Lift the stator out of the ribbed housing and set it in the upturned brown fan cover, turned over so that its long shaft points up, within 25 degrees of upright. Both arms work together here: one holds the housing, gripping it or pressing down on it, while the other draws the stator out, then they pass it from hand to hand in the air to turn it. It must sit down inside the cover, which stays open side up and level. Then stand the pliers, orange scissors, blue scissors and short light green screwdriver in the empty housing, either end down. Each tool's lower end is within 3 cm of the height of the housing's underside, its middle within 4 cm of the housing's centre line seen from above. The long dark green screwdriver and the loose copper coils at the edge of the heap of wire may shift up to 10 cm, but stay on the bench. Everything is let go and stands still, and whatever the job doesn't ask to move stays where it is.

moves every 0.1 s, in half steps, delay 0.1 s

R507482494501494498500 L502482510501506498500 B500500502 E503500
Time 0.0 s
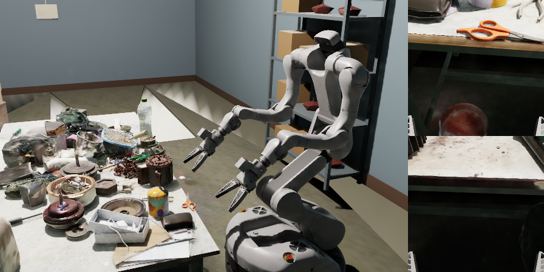C520 R478725733433567469461504592119e617664781 L521723630429564470460499592119e660664676 E500533

R514466488503488497500 L504466517500512496500
R520436478506478496500 L505440528501522492500
R526418474507472494500 L508422538501530487500
R525408476507470494500 L509410534499532487500
R525408476507470494500 L508410532498532488500
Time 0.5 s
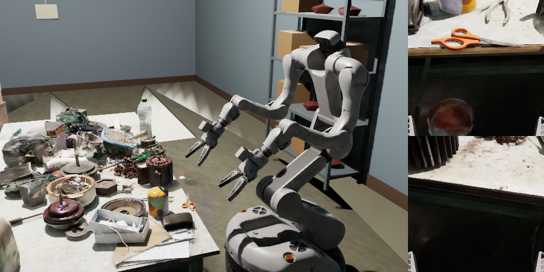C520 R485712728444572460444503583119e608663789 L523709640431571486480500598119e659659664 E500533

R523406477508472492500 L513408527498530488500
R509440489506484496500 L508444508498518490500e506398357
R515430500510480496500e372428624 L518434510497522486500e497364347
R527418509514478493500e364406623 L534422506496524483500e497346351
R532404516516478492500e364388612 L547410496496522483500e500336366
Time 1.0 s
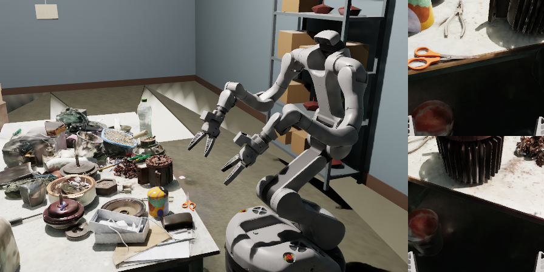C520 R490700720453575452432504573119e592657801 L523698648433574500498499600119e657645643 E500533

R536402533517486490500e380386595 L561410480494516482500e510342389
R539404547517494490500e400394577 L569416466494510484500e517356412
R540410554517500490500e421404560 L568424461493508486500e523374436
R542412555517502490500e432406554 L556434460491506490500e520396457
R542418550517504490500e437394562 L547444472493504491500
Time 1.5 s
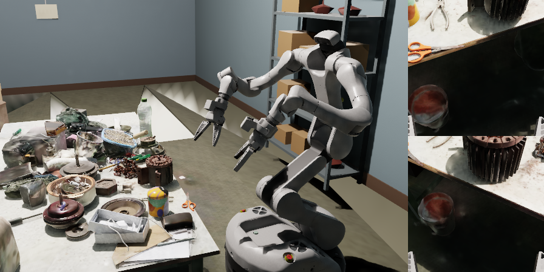C520 R501686722464581455426504567119e574640816 L537682649443582507511499599119e659617624 E500533

R536420548515504491500e442372577 L547448481495504491500
R525418545513506495500e450360577 L546450483495506491500e519414480
R503416538510508502500 L548452483495506491500e520408484
R509418525506506500500 L542440478494506493500
R516422520506504500500 L542442483495506491500
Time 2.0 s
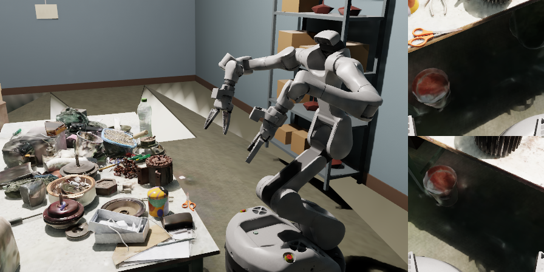C520 R516673731474591467427504569119e562611830 L551670646453588508517500599119e664595619 E500533

R515418517506502500500 L543442485495506491500
R516414513504502500500 L540436482495506496500
R517416511504502500500 L540432482495506496500
R520418510504502500500 L540434482496506494500
R522420509504502500500 L532420481494506498500
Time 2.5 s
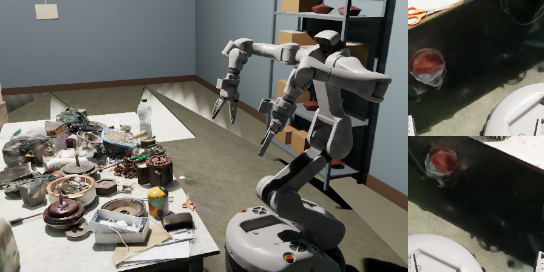C520 R525660738479595475429503570119e560587835 L566664646465593510523498597119e668575619 E500533

R525424508504500500500 L528410479494506500500
R527426509505500498500 L534408482494506500500e536396524
R530430511508500497500e515406495 L537404483494508498500e539388531
R520442509e515422495 L533408483494508500500e537398535
R512450503504500502500 L527416481493506501500e535410534
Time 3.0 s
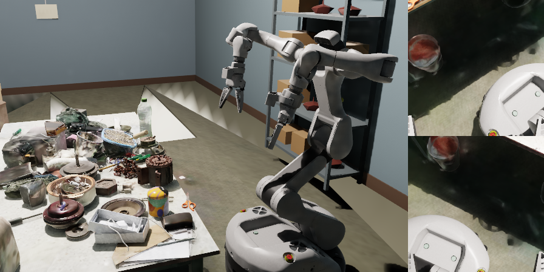C520 R534647742484597481429502571119e562568835 L576655645473595511528497596119e672558622 E500533

R509474499 L508430482494502504500e529440525
R499490502 L486446486494500508500
L492482492
hold
hold
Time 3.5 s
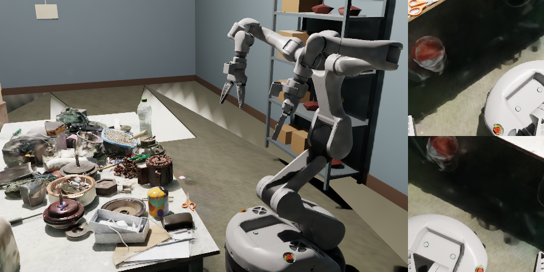C520 R535643741484597482430501571119e563563834 L577646643471595509529500596119e675549625 E500533

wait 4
B505498501
B509497502
B514495502
B518494502
B520493502
B521493502
B521493502
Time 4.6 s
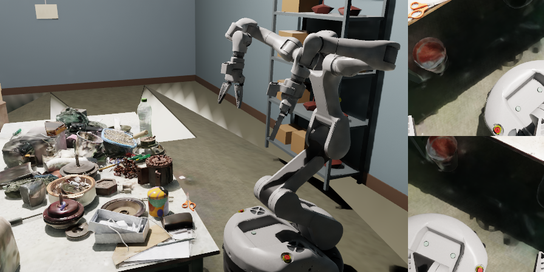C520 R531643741484597482429501571119e559563833 L573646642471595509529500596119e672550625 E500533

B521492502
B521492503
B522492503
B522492502
B522492502
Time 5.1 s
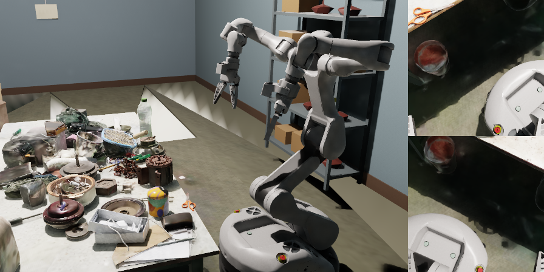C520 R524643740484597482429501570119e552563832 L567646641470595508528500596119e666550624 E500533

B522493502
B522493503
B521493503
B521492502
B521492502
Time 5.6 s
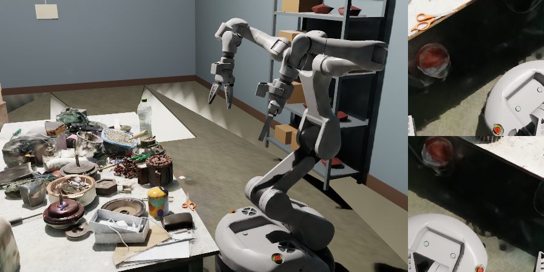C520 R518643739484597482429501570119e546563831 L562646640470595508528500596119e661550624 E500533

B521492502
B522492503
B522492503
B522492503
B522493502
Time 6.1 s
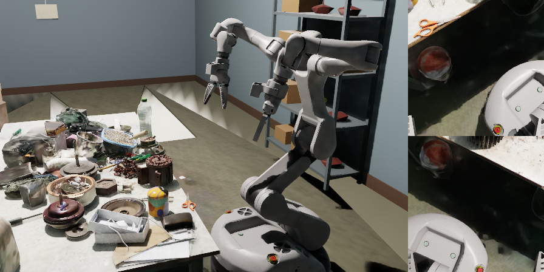C520 R511643737484597482428501570119e538563830 L556646639470595508527500596119e655550624 E500533

B521493502
B521493502
B521492502
B521492503
B521492503
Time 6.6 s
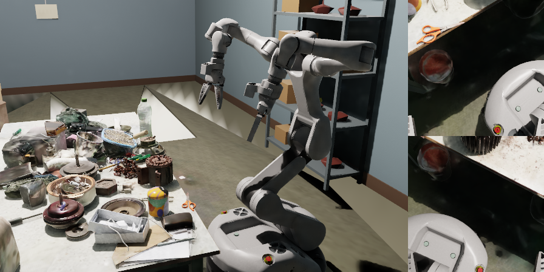C520 R505643736484597482428501569119e531563829 L550646638470595508527500596119e649550623 E500533

B522492503
B522492502
B522492502
B522493502
B521493503
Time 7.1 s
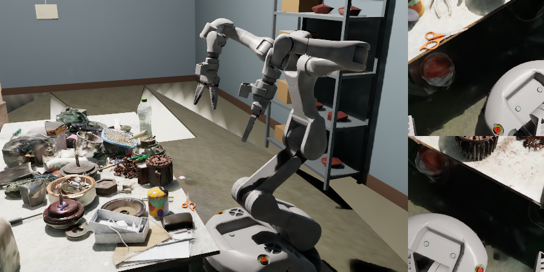C520 R499643735485597482428501569119e524563828 L544646637470595508526500596119e643550623 E500533

B521493503
B521492502
B521492502
B521492502
B522492503
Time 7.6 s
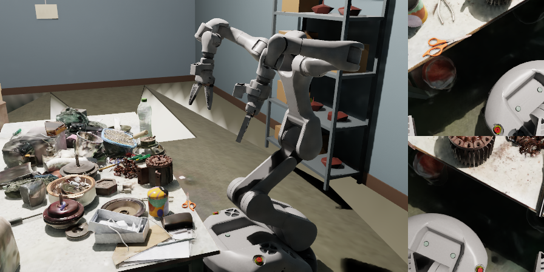C520 R493643734485597482427501569119e518563827 L539646636470595508526500597119e638550622 E500533

B522492503
B522492502
B522492502
B521493502
B521493503
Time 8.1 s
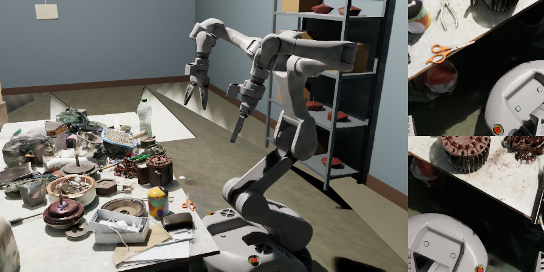C520 R487643733485597482427501568119e511563826 L533646635470595508526500597119e632550622 E500533

B521493503
B521492502
B521492502
B522492502
B522492503
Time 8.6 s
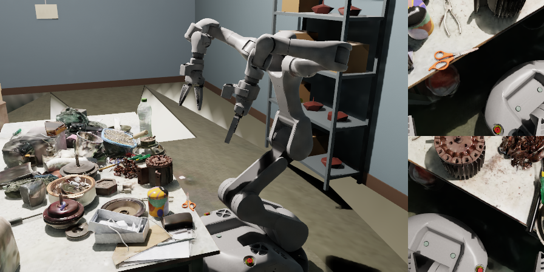C520 R480643731485597481427501568119e504563825 L526646634470595507525500597119e626550621 E500533

B522492503
B522492503
B521492502
B521493502
B521493502
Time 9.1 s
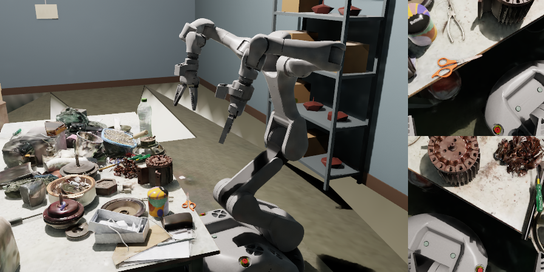C520 R474643730485597481426501567119e498563824 L521646633470595507525500597119e621550620 E500533

B521493502
B521492503
B522492503
B522492503
B522492502
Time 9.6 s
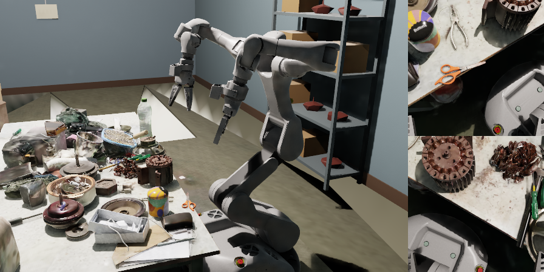C520 R467643728485597481426501567119e490563822 L515646632470595507524500597119e614550620 E500533

B522492502
B521492502
B521492502
B521492502
B521493503
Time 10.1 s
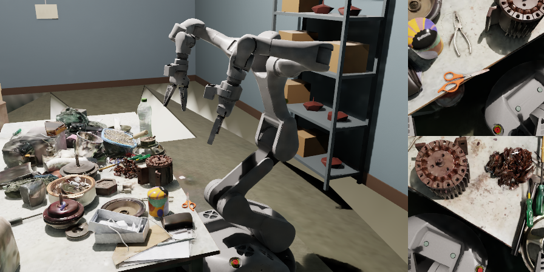C520 R461643727485597481425501567119e484563821 L509646631470595507524500597119e609550619 E500533

B521493503
B521493502
B521492502
B522492502
B522492503
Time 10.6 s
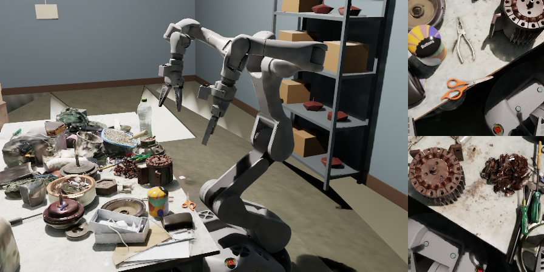C520 R455643726485597481425501566119e477563820 L503646630470595507523500597119e603550618 E500533

B522492503
B522492503
B521492502
B521492502
B521492502
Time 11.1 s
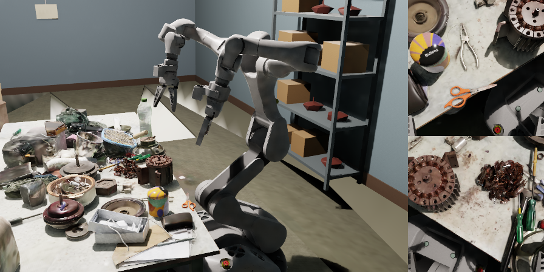C520 R448643724485597481425501566119e470563818 L497646628470595507523500597119e597550618 E500533

B521492502
B522492503
B522493503
B522493503
B521493502
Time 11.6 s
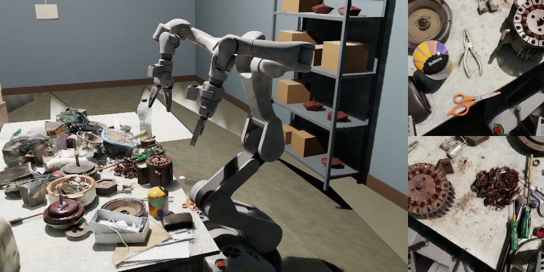C520 R442643723485597481424501566119e464563817 L492646627470595506522500598119e592550617 E500533

B521492502
B521492502
B521492503
B521492503
B522492502
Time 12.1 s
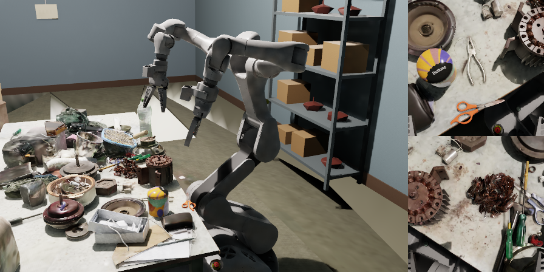C520 R436643721486597481424501565119e457563815 L486646626470595506521500598119e586550616 E500533

B522492502
B517494502
B512495501
B507497501
hold
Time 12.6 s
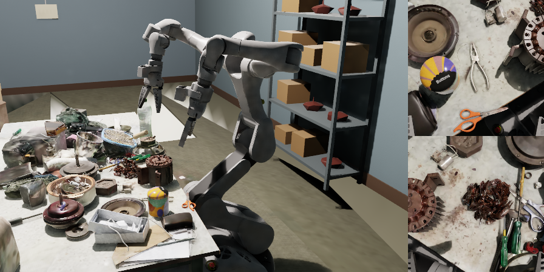C520 R431643720486597481424501565119e451563814 L481646625470595506521500598119e581550615 E500533

hold
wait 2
R508518480495492502484 L485522515500506500484
R516536461492484503484 L472544528502510501484
R534568434487472502462 L454578550502518501463
R544588415484466505470e482536482 L442602564501522503470
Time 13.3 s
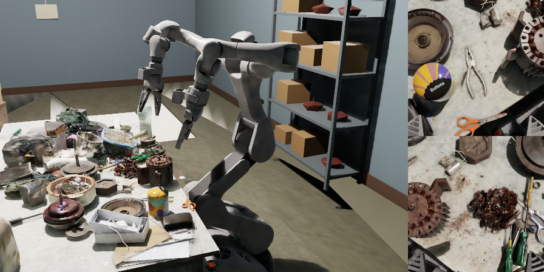C520 R431649711484595473417502556083e449567813 L474653629469595508528501596084e574550615 E500533

R558602411485464503460e479542475 L440616572502524501460e402494498
R555594407484464505474 L441616571502526501473e388502503
R559598409485464503481 L435610568500526500480
R562600411487466504495 L438614571501526498494
R555580429489474503500 L451596560501522498500
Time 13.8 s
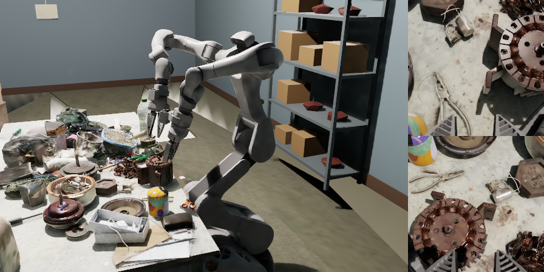C520 R440669690488589457405502530036e445577807 L459678644469594515546501589036e553551615 E500533

R547560445491480500500 L468576549501518498500e427544507
R526532471496488498500 L483540527501510498500e466530500
R514512491 L501520512
R504502497e500512500 L500504500
R504502497e500514500
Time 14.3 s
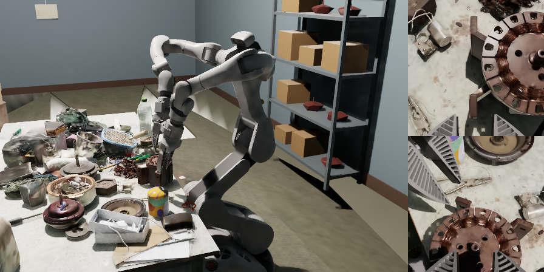C520 R447678680493587452402502518034e442584801 L453690652472594519554500584034e539557616 E500533

R501506503
hold
hold
hold
hold
hold
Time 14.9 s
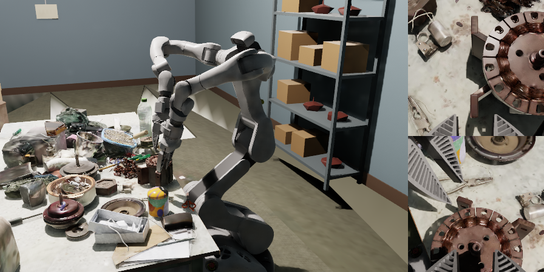C520 R447679681493587452402502519034e442585801 L453690652472594518555500584034e538557616 E500533

R498514490 L496510503
R497526480 L494520503
R498538470 L486534506
R499544468 L480546508
R501534480 L485542508
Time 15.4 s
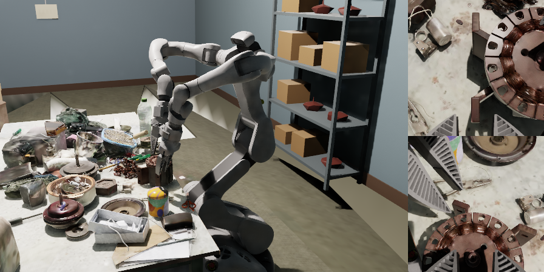C520 R445686676492587452402501519034e441588797 L451696652472594518554500584034e535560617 E500533

R506520489 L489532508
R503508495 L492518507
R502502496 L495510504
R503500499500500500466 L495504502499498502472
R503502499500500500466 L496500500499498502472
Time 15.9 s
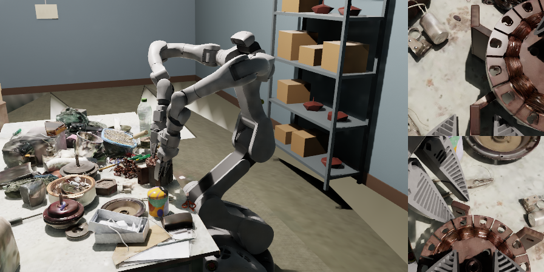C520 R446688675493587452402502518013e441590794 L450701653472594517554501584016e531563618 E500533

R503502499498500499487 L500498504502500501491
R503500499498500499491 L498498504
R503500499500500500491 L498500504
R503500499500500500491
hold
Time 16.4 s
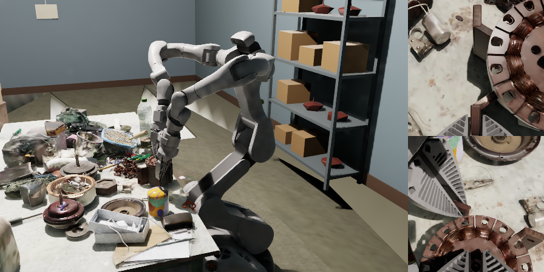C520 R446688674493587452402502518010e441590795 L450701653472594518554500584011e531563618 E500533

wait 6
R502498501
R502494501
R502482501
R500470500
R496450495
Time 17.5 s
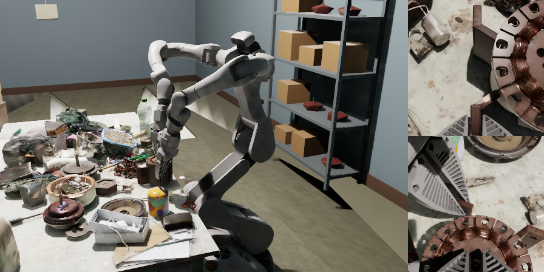C520 R447687675493588452402503519010e441589795 L450701654472594518554500584011e531563617 E500533

R491436491
R487430491
R487430491
R489444492
R486456493e500490500
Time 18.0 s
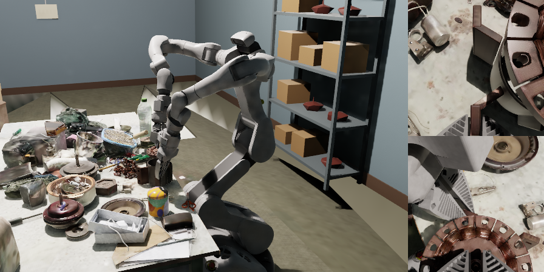C520 R447674675494588452402503518010e441583795 L449701654471594518554500584011e531563617 E500533

R489474494e500500500
R491490495
R495496497
R493492496
R493492496
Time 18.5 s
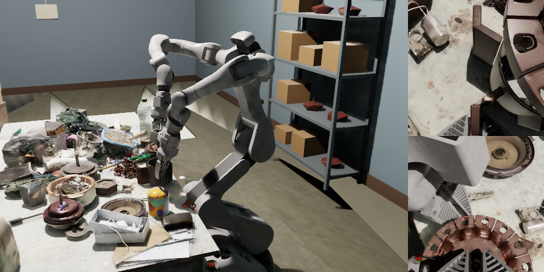C520 R447671675493588452402503518010e441582795 L449701654471594518554500584011e531563617 E500533

R494492495
R494494495
R495496497
R495498497
R496498498
R496498498
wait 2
R493496496494506495491 L500498500500500500524
R490492493489510487491 L500498500500500500524
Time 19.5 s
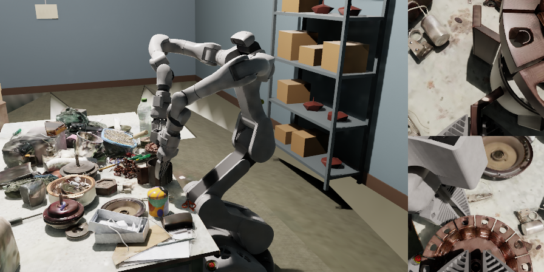C520 R446670675493587451402504520010e441583798 L450701654472594518554500584019e532563617 E500533

R489488487479516475491 L504486497500500500515
R485486485472522467491 L506474497
R476486485468526465491 L508456493506496501500
R476486485469526464491 L512444490513492500500
R478484486469526464491 L502444483530484500500
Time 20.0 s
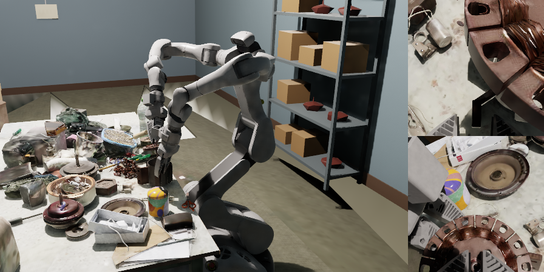C520 R442667671503575434410530530010e445590809 L451695652471594520553498585033e536561616 E500533

R479484484469526464491 L492448480543476500500
R483482484468526461491 L484452471549470501505
R483484484468524461491 L484454474553470503505e549540476
R482486486469524464491 L484456474553470503505e538544479
R482486486469526464491 L491460475552470500500
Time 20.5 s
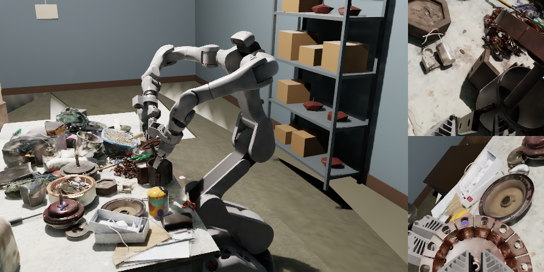C520 R436662666506551414434567535010e453600820 L449680648462577552533459585037e548566611 E500533

R483484484468524461491 L489460474552470500500
R483484484468524463491 L484456474552470500500
R482484486469524464491e521540511 L485458472552472500505
R487484486469524464491 L486460475552472500505
R489490487468524461491 L487464473550472499500
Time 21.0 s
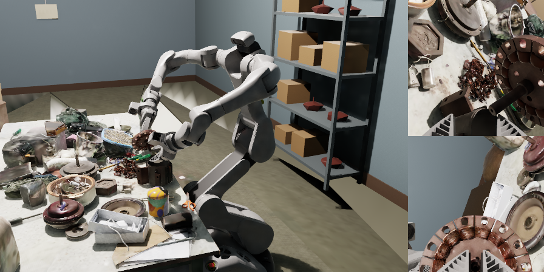C520 R430657662499527404462589526010e457608824 L445669643448550569515426565041e550574609 E500533

R491490486468522461491 L491462475550472499500
R493482483467522465491 L490462477550472499500e506548497
R489484483468522465491 L491464475553472498500
R496486487475516471491 L495470475554472496500
R504484488479510480491 L494470477551474497500
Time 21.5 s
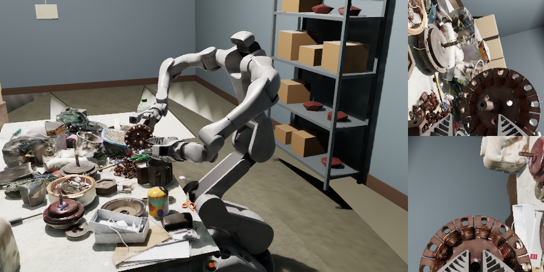C520 R425654659482503402497600504010e459617822 L441656636428514568502403522042e551584608 E500533

R504488493488506489491 L496474482539480498500
R507492495496502495491 L498482487530484500500
R508490497 L499490493516492499500
R511488497
R508488497
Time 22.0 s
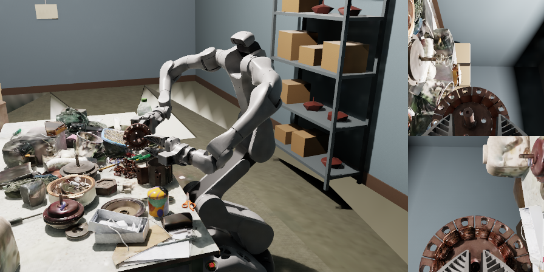C520 R424654658478501402501600500010e459619821 L440651633421500561500400501042e553589608 E500533

R508488497
R508490497
R505492498
R503496499
hold
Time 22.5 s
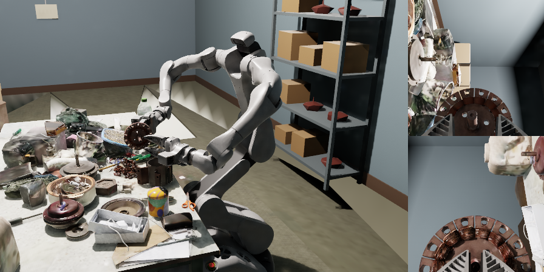C520 R425652658479499402502600499010e459619821 L440651633421500561500400500042e552589608 E500533

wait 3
L492502511
L483502523
L471504543
L460502556
L463500553
L471498543
